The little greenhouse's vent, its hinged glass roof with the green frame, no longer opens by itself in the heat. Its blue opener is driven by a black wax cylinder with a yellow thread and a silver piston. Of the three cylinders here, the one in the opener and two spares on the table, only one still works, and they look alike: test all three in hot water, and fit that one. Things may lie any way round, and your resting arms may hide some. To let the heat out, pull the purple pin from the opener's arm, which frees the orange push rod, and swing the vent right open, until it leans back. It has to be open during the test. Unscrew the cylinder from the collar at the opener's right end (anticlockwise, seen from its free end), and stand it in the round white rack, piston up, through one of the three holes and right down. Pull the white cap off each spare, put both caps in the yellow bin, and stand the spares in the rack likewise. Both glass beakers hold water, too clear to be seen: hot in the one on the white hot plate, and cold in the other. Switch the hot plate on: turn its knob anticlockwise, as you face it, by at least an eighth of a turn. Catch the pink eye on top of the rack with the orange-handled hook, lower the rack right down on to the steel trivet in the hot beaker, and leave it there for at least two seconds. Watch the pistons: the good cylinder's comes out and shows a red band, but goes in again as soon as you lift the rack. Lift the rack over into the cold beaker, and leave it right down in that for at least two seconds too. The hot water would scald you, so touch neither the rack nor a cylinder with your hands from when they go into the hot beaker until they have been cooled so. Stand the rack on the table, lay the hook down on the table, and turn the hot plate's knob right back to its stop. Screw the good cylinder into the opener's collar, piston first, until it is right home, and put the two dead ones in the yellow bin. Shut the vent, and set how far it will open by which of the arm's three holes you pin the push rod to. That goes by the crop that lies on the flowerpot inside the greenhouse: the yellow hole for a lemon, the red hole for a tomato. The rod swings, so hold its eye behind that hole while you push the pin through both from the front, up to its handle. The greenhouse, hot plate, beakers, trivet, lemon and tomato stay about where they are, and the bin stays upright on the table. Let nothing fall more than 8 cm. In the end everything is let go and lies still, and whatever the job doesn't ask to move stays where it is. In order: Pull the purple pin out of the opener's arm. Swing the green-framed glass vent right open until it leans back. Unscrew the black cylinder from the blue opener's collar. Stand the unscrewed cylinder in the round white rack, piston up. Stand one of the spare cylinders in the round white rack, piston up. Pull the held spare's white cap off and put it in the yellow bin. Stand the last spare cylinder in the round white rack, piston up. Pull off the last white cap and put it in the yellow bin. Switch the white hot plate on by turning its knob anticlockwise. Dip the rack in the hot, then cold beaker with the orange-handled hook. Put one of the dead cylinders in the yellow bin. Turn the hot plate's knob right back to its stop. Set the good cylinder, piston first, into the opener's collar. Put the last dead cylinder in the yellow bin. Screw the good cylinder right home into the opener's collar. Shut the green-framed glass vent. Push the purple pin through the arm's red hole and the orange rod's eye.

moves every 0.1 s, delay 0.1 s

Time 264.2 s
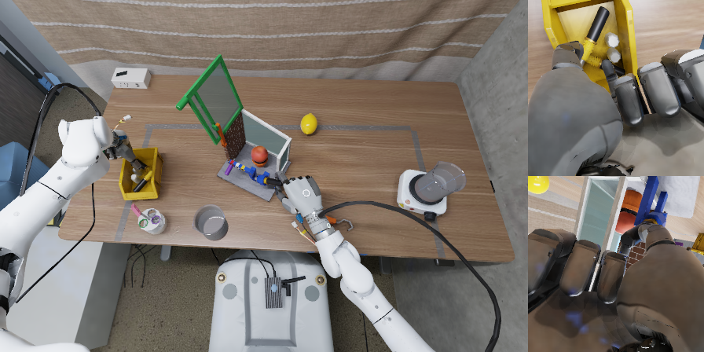C565 R508689333459571558491560421017e588655205 L393687346503589454433536565031e385608253

R501501501484509508500
R501500500484509508500e488504494
R501500500484509508500e487504496
R501500500484509508500
R501500500484509508500
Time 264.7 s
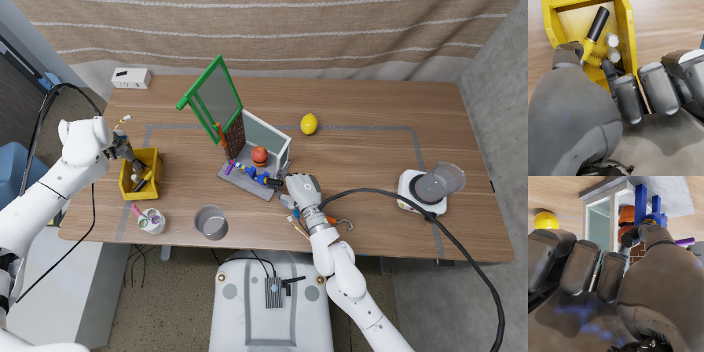C565 R508689333456579543472533410017e582657201 L393687346503589454433536565031e385608253

R501500500485509508500
R501500500485509509500
R500500501484509509500
R500499501484508508500
R500499501485508508500
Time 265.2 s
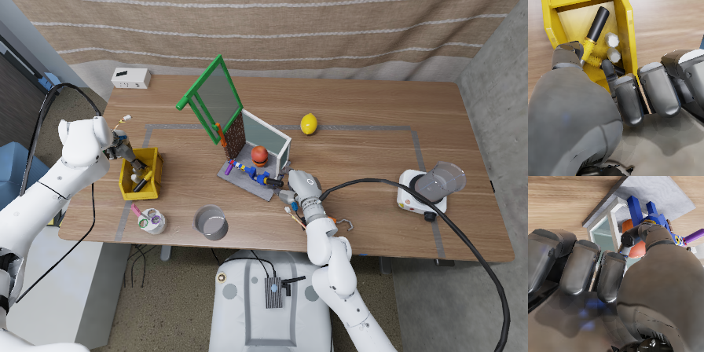C565 R508689333450582527456502410017e571660203 L393687346503589454433536565032e385608253

R500499501485509508500
R500499501484509508500
R500499501484509509500
R500499501491505505500
R500499501498502502500
